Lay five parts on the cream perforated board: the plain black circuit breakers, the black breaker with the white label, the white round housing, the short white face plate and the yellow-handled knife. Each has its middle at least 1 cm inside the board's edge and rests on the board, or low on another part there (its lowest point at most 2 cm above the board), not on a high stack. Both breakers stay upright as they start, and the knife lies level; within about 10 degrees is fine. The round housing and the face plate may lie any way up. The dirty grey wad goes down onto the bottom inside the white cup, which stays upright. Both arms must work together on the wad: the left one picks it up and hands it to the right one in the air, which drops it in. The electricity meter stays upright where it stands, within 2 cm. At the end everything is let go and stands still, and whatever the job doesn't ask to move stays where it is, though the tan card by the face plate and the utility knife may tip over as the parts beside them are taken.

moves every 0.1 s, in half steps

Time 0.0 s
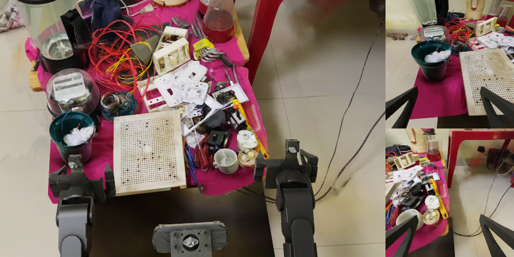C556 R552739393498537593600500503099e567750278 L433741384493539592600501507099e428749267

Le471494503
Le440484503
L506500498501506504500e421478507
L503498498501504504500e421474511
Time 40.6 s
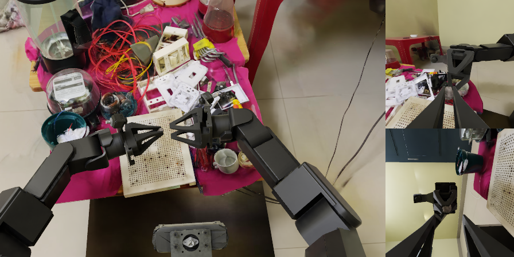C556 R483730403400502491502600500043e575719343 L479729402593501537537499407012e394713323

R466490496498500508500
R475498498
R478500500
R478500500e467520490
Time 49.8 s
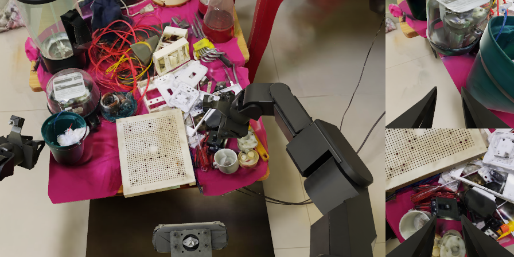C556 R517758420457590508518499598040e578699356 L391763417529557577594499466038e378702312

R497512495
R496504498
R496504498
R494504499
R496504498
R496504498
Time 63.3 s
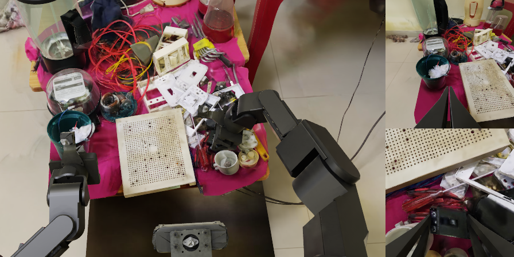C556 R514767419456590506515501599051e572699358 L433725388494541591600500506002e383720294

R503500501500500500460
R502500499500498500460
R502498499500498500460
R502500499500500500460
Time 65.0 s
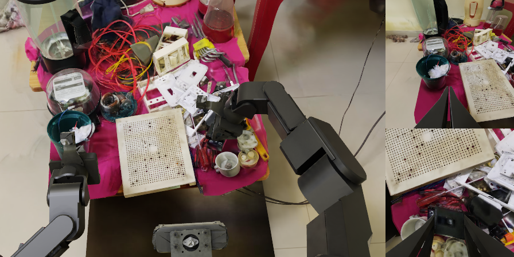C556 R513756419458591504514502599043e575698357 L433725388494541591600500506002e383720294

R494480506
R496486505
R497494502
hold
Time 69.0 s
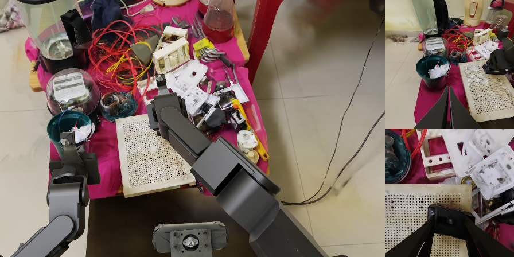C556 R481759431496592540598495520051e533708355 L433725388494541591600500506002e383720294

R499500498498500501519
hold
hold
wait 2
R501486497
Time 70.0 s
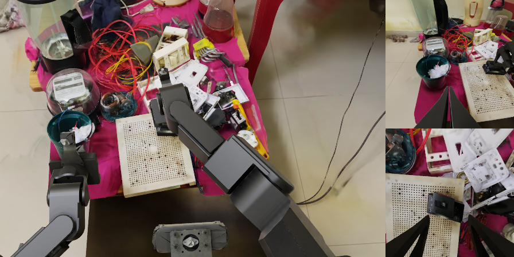C556 R485748428492593536596497529062e545708355 L433725388494541591600500506002e383720294

R620454483511466505500e667518484
R656490472508470504500e683520466
R661516461503470501500
R641512456502470503500
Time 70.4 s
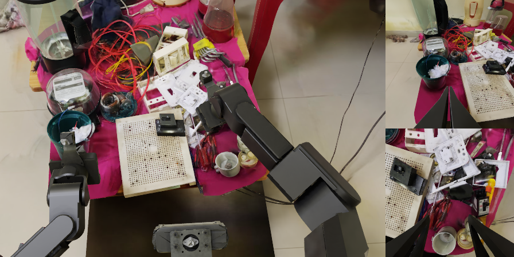C556 R515747423482592534586498550062e577710349 L433725388494541591600500506002e383720294

R636498463505472504500
R620512471503470505500
R617538481502474503500
R562558493498486501500
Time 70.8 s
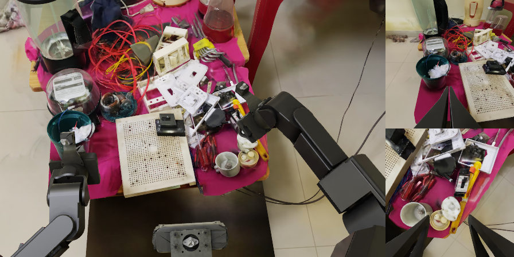C556 R537749418471590533574499568062e597707340 L433725388494541591600500506002e383720294

R523572502496498498500
R488556503
R482546498
R491530497
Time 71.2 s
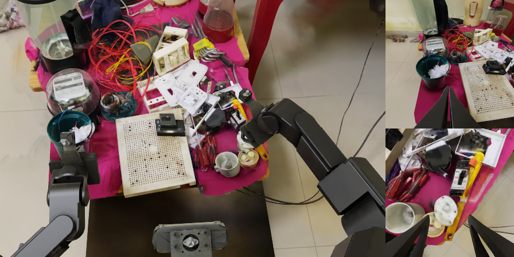C556 R538757419471590532573499568062e597708339 L433725388494541591600500506002e383720294

R498518497
R497512495
R497512495
R495510496
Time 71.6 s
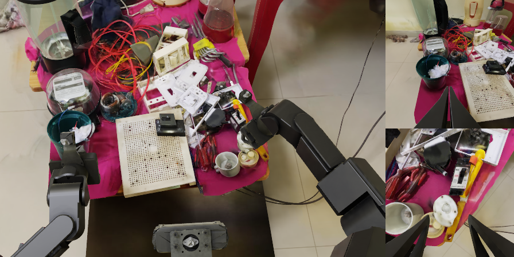C556 R538758419471590532573499568062e596709339 L433725388494541591600500506002e383720294

R495508496
hold
hold
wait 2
R494510502
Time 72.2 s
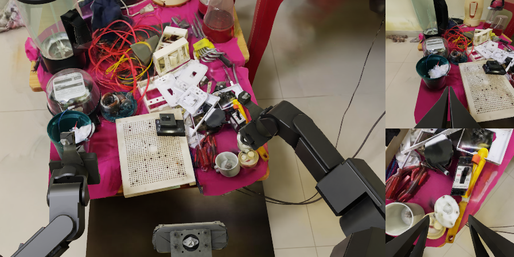C556 R538759419471590532573499568062e596709339 L433725388494541591600500506002e383720294

R488520500
R489522498
R494520499
R501516504
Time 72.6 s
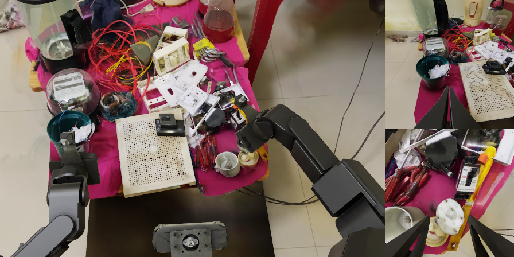C556 R536763419471590532573500568062e594710340 L433725388494541591600500506002e383720294

R501516504
R498514504
R497514502
R499514503
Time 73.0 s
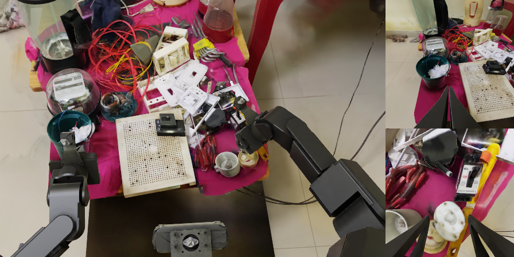C556 R535765420471590532573499568062e593711340 L433725388494541591600500506002e383720294

R499512503
R500508500
hold
hold
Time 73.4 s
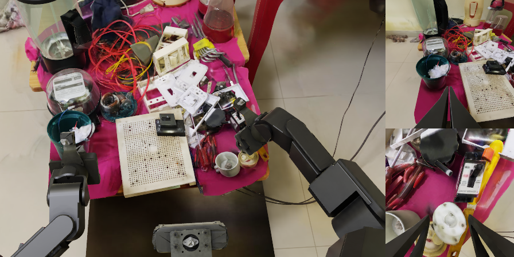C556 R535767420471591531573500568062e592711340 L433725388494541591600500506002e383720294

hold
hold
R500500500500500500460
R500500500500500500460
R500500500500500500460
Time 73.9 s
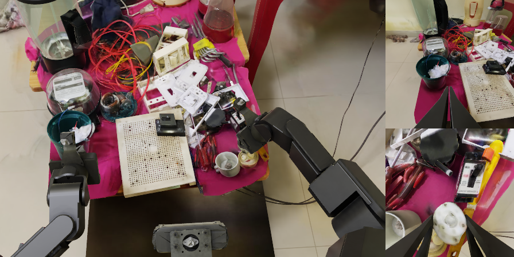C556 R535767420471590531573500568049e592711340 L433725388494541591600500506002e383720294

R500500500500500500460
R500500500500500500460
R500486500
R500472500
R498444501
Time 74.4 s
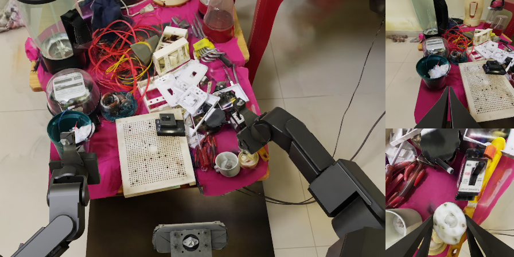C556 R535766418473592529573500568049e593711340 L433725388494541591600500506002e383720294

R494418506
R499418510505500504490
R504422517508500504490
R504444517508500504490
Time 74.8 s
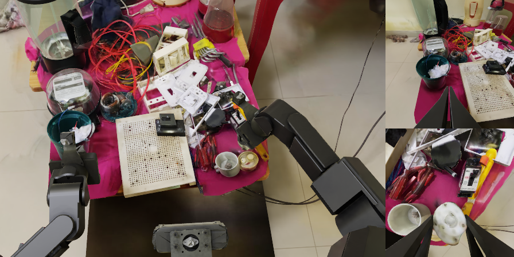C556 R535758417472592528573501569049e594709340 L433725388494541591600500506002e383720294

R500462512507500503490
R504474509
R502476511
R504476509
R504476509
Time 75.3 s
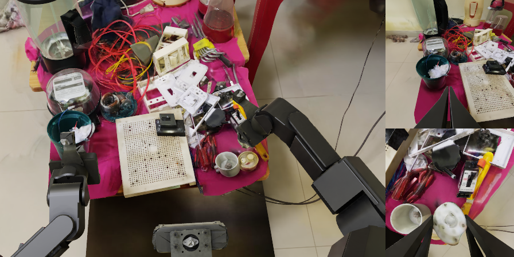C556 R535756418472591529573501569049e595709340 L433725388494541591600500506002e383720294

R504478509
R502484506
R499494503
hold
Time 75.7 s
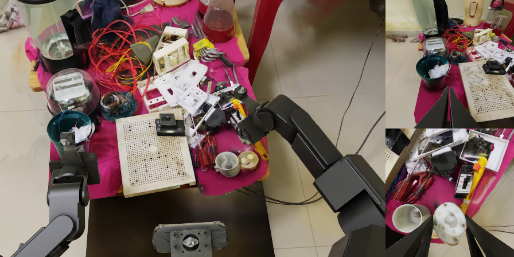C556 R535754419471591530573500569049e595708341 L433725388494541591600500506002e383720294

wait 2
R475478498500498500490
R450458497502494499490
R395442497506488501490
R350442493506482501490
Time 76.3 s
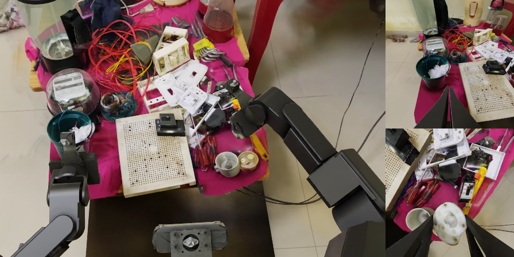C556 R526746419472591530572499569049e590707344 L433725388494541591600500506002e383720294

R325466485504480499490
R329490483503482498490
R340506483501484497490
R348512487499486496490e389484542
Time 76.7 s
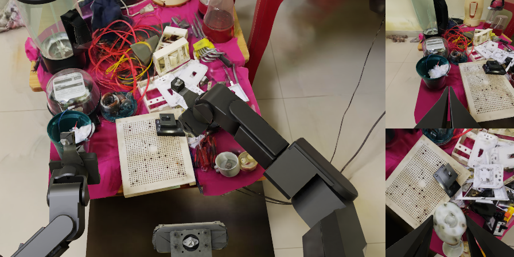C556 R493742416468590529563497577049e570708353 L433725388494541591600500506002e383720294

R351514492499488496490e385476540
R354512493501488494490
R366534492501488494490
R381556490500488493490
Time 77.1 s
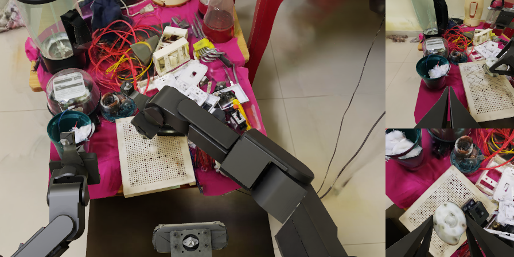C556 R464743415465589529556495583049e548703359 L433725388494541591600500506002e383720294

R435592495496492491490
R471612500497494492490
R505592504498500489490
R519566500495504489490
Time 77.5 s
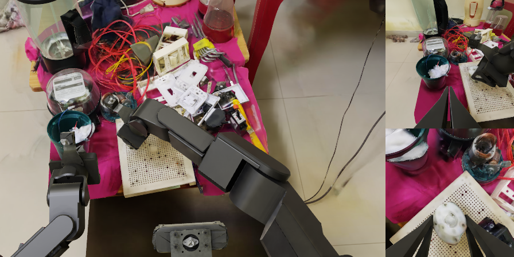C556 R457756416466590528552494585049e537702359 L433725388494541591600500506002e383720294

R508540495
R499532491
R498530487
R498524487
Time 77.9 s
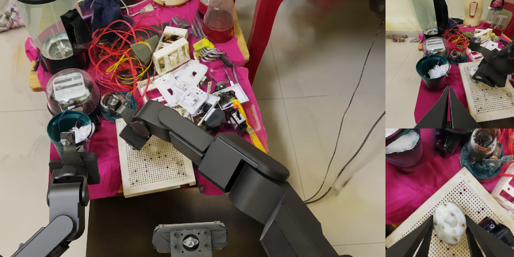C556 R458758417466590528553493585049e537703359 L433725388494541591600500506002e383720294

R496522486
R497520488
R497520488
R498516489
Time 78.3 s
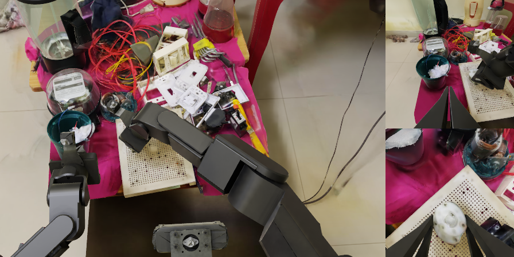C556 R457760416467590527552493585049e536703358 L433725388494541591600500506002e383720294

R499508496
hold
hold
hold
hold
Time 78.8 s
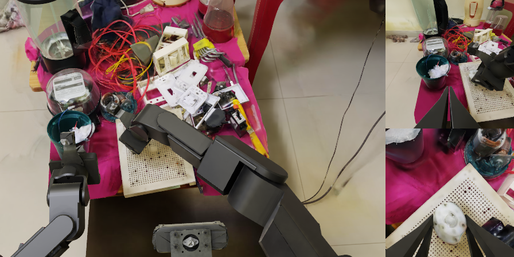C556 R457760415467591527552494585049e536703358 L433725388494541591600500506002e383720294

R500500500500500500514
R500500500500500500514
R500500500500500500512
hold
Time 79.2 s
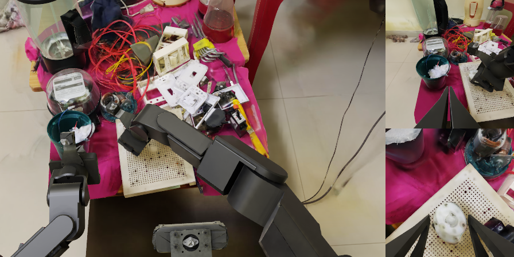C556 R457760415467591527552494585061e536703358 L433725388494541591600500506002e383720294

hold
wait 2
R502486499
R505472497
R512422500499508503500
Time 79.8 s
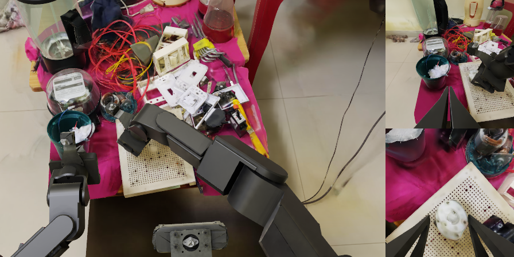C556 R458758414471592526553493585061e537703358 L433725388494541591600500506002e383720294

R519378507497516502500
R570398526498520504500
R613428545501524504500
R658468552496528501500
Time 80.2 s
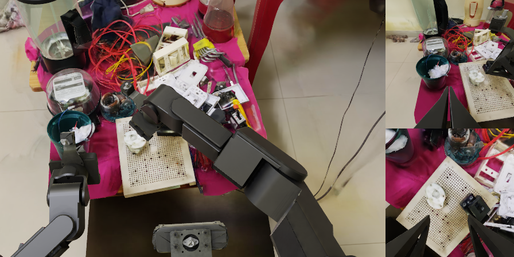C556 R473745418475593526565496576061e549702359 L433725388494541591600500506002e383720294

R667482551494528499500
R654482545496526501500
R644482537495524503500e595480492
R649488538494524502500e593474492
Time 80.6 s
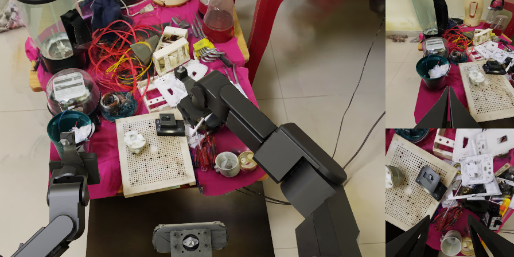C556 R499744425479595524576500564061e566701358 L433725388494541591600500506002e383720294

R664486546497526495500
R642500545495528496500
R621516545494528499500
R570538530496520501500
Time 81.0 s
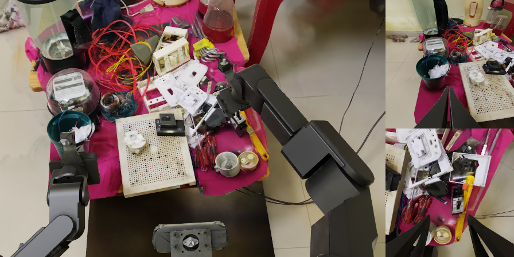C556 R528748432488596523587499550061e578698356 L433725388494541591600500506002e383720294

R531548518497512499500
R508540509497506499500e490496507
R499528506e488494508
R500514500
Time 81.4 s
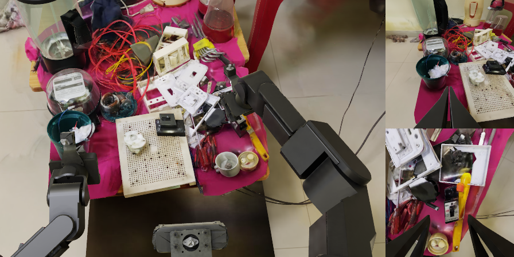C556 R530755434488597522589500546061e577698357 L433725388494541591600500506002e383720294

R502498503
R502496503
R502496503
R502496503
R502496503
R501494502
R502494503
R499496503
R501496502
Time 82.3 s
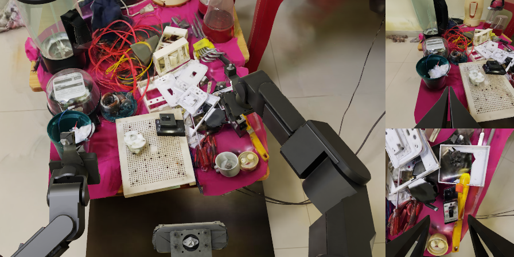C556 R530755434488597523589500546061e576698357 L433725388494541591600500506002e383720294

hold
hold
hold
R504510502501498502476
R507520503500498500476
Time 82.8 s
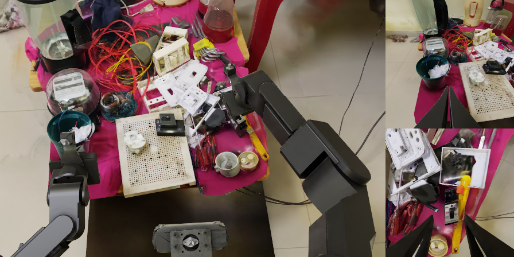C556 R530755435487596524588500547042e576698357 L433725388494541591600500506002e383720294

R513524501497502499487
R509526499
R502524499
R495526496
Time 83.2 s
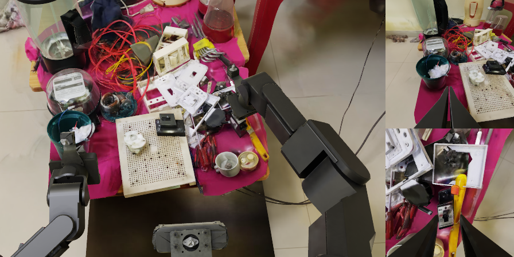C556 R532758436488596524589500546035e576698357 L433725388494541591600500506002e383720294

R495526496
R495526496
R498526497
R498524494
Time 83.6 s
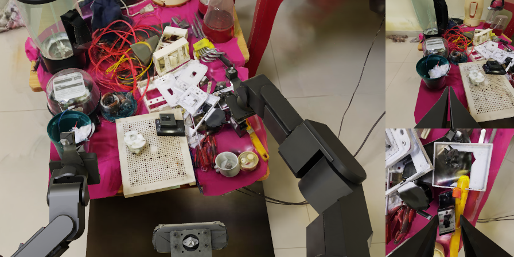C556 R531761436487596524589501546035e574698357 L433725388494541591600500506002e383720294

R498518494
R499512496
R499510496
R498512494
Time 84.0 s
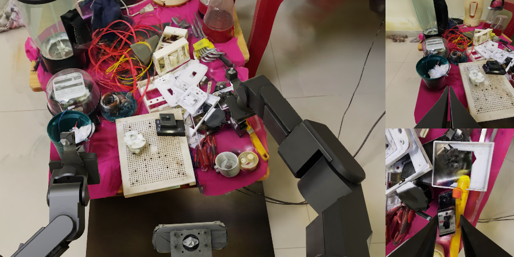C556 R531761436487596523589501546035e574698357 L433725388494541591600500506002e383720294

R500512493
R499506496
R499504498
R499504498
R499504498
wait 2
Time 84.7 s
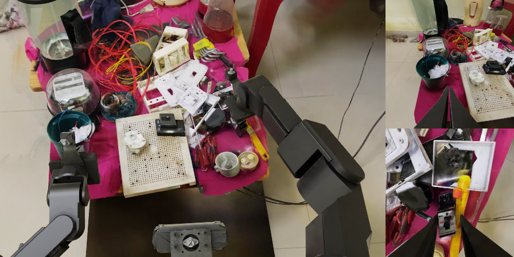C556 R531762436488596523589500546036e574698357 L433725388494541591600500506002e383720294

R496502498500500500464
R494502494500500500464
R497500488500498500475
R504500481500498500475
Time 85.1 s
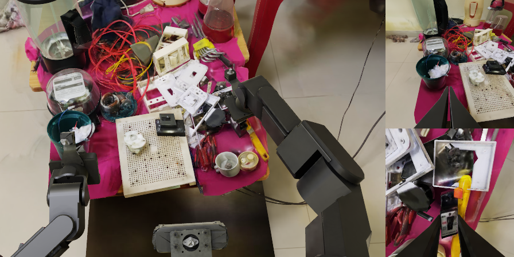C556 R531762436488596523589500545026e574699357 L433725388494541591600500506002e383720294

R507488471500498500475
R518476469
R515446483
R503420498
